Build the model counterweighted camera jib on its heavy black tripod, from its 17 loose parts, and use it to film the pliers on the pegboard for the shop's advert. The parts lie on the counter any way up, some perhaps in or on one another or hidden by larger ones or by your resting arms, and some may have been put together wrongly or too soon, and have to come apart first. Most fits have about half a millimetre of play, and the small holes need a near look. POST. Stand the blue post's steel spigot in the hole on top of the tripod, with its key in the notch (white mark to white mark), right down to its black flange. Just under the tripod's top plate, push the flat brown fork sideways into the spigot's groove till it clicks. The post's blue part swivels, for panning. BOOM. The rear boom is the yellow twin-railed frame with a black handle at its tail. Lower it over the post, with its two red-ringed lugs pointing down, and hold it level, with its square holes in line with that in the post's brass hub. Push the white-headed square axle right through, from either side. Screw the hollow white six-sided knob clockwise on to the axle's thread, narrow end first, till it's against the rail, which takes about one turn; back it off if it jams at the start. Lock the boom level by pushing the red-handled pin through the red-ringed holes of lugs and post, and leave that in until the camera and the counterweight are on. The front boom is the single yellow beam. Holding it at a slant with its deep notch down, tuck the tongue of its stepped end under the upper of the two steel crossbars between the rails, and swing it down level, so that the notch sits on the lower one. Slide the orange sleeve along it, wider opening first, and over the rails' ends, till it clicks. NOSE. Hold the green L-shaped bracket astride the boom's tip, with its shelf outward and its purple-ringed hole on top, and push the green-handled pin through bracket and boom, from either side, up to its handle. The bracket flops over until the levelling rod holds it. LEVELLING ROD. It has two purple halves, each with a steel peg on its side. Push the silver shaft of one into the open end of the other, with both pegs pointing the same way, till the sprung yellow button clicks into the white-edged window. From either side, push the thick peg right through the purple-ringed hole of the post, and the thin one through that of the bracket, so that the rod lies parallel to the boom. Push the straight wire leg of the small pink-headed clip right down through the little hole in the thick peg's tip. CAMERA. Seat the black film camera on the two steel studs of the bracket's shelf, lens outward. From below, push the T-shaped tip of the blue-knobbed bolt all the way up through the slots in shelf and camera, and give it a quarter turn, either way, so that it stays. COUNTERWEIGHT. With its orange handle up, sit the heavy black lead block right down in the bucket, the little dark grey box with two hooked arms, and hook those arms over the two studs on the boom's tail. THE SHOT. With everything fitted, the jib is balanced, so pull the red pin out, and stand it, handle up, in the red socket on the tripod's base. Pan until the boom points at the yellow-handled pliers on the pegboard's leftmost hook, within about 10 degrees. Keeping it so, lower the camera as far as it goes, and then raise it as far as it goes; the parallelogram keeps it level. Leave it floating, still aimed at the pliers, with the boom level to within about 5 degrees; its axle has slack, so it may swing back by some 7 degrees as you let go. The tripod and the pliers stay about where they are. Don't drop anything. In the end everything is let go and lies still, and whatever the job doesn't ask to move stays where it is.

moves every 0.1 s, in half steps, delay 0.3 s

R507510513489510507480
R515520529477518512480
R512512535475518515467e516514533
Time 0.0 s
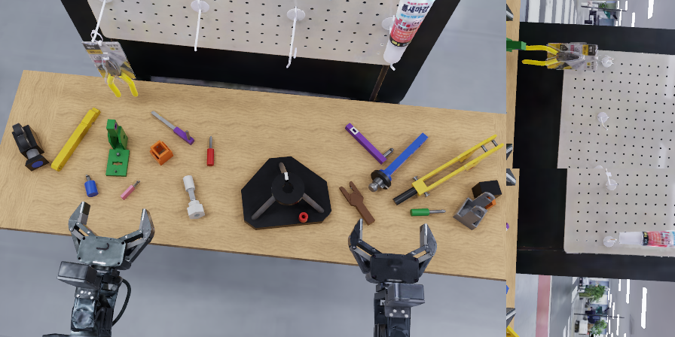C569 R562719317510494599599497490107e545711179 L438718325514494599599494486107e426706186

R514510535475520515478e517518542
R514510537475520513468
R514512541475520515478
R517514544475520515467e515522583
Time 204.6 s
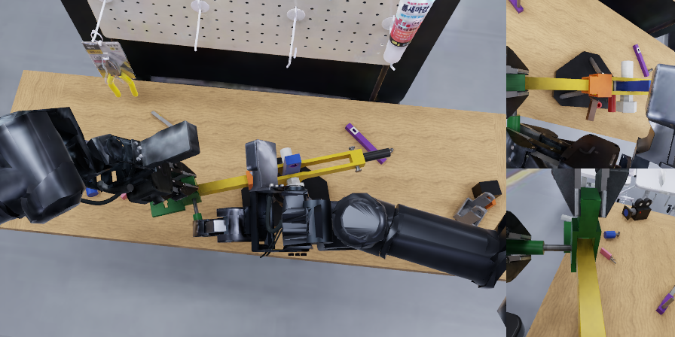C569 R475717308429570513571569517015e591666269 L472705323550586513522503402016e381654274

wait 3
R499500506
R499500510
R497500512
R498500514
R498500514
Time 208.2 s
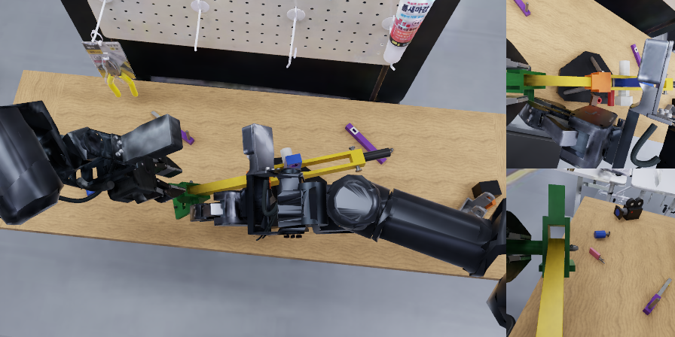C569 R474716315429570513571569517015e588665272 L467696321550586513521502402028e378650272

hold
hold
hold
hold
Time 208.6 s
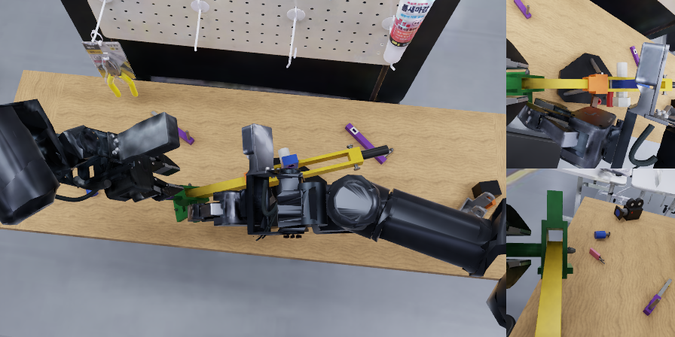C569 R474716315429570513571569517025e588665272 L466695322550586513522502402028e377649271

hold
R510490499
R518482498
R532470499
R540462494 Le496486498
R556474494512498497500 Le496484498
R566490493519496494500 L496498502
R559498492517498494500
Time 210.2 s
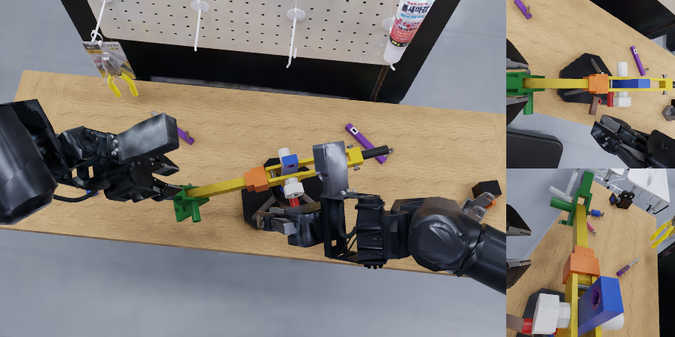C569 R506713312435569531575554538025e610660252 L466695321550586513521503402028e377647271

R559530526517498494500 Le498488498
R540520518510500495500 Le498488498
R536522520508500495500
R544528534513498495500
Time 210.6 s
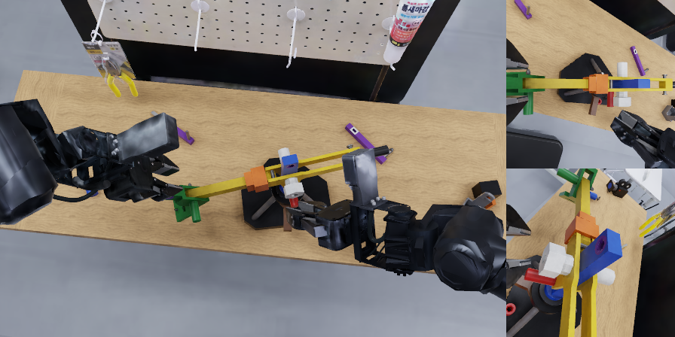C569 R519717316437566541576543548025e616659243 L466695321550586513521502402028e377647271

R557536542515500494500
R535524524508500497500
R533524527506502497500
R538530540512500497500
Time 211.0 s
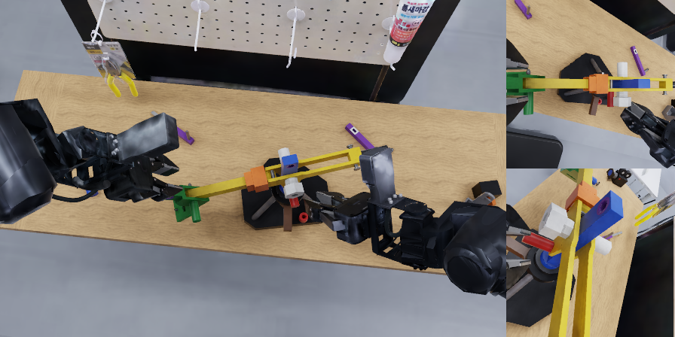C569 R527721322439564546577535553025e617659240 L466695321550586513522502402028e377646271

R547538547513500495500
R529526527506500497500
R527526529506500497500e494520503
R535530543512498497500e489526507
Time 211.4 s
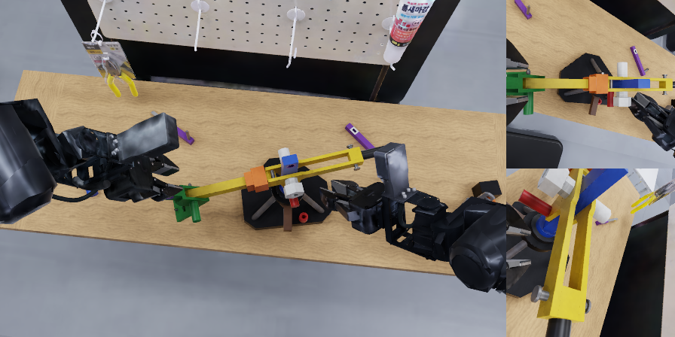C569 R535726329440562551577529556025e617660240 L466695321550586513522502402028e377646271

R544534552512502497500
R530522533506502497500
R527524531506500497500
R535532545512498497500 Le498488498
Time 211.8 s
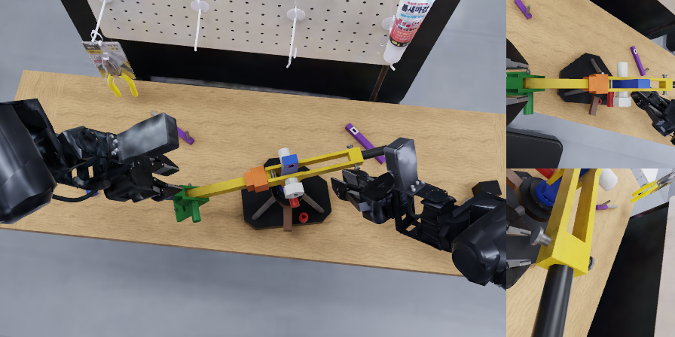C569 R542732337441560554577523559025e615664241 L466695321550586513522502402028e377645271

R543540550512500495500 Le498488498
R529528529506502497500
R527526531506502497500
R535532543510498497500
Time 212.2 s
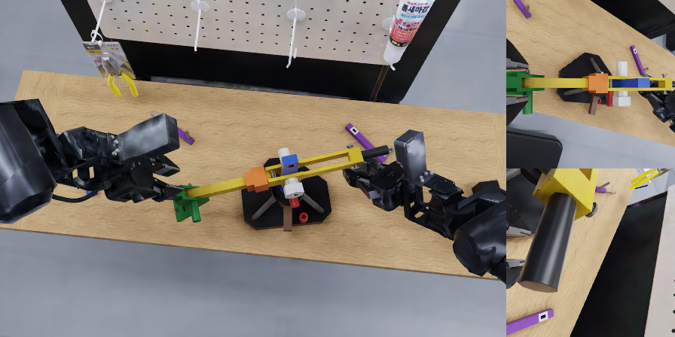C569 R548737345441557558577517561025e613667244 L466695321550586513521502402028e376645271

R541536546510500495500
R533528531506502495500
R523522526506500497500
R523520526506500497500
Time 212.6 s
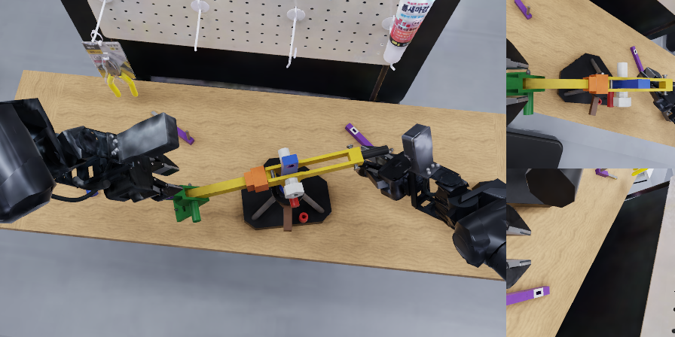C569 R555742353442554561577511563025e609671247 L466695321550586513522503402028e376644270

R522520522506500497500
R518516518
R514516515502500498500
R511512513504500498500
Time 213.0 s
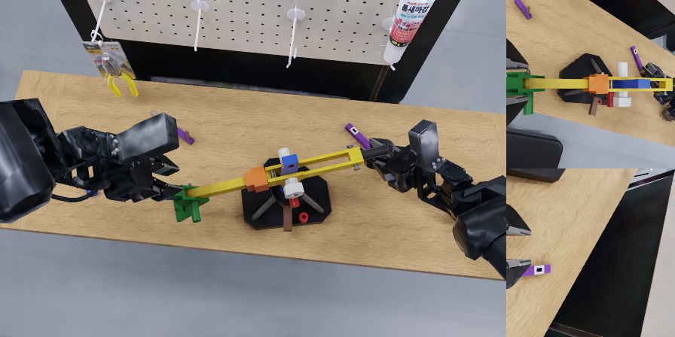C569 R560745359443552564577507563025e605674251 L466695321550586513522503402028e376644270

R511510511e488516503
R509510509
R509506511502502500500
R509508511504500500500
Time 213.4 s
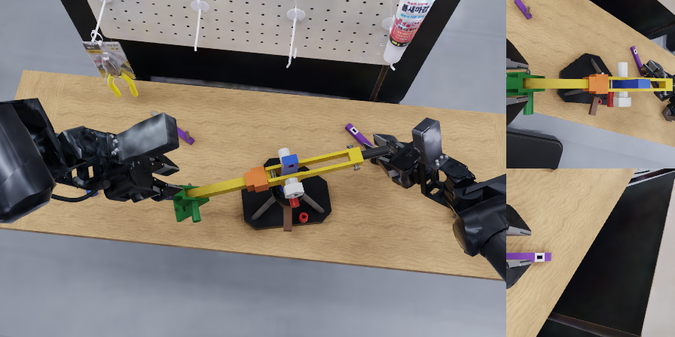C569 R562748362443551565577504564025e602676253 L466695321550586513522503402028e376644270

R505506508
R502504504
hold
hold
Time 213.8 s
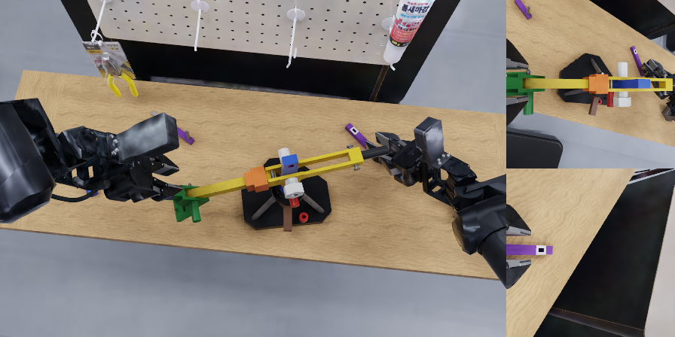C569 R564749364443550565577503564025e600678254 L466695321550586513522503402028e376644270

hold
R486512516
R475522529
R473522529
R486520524
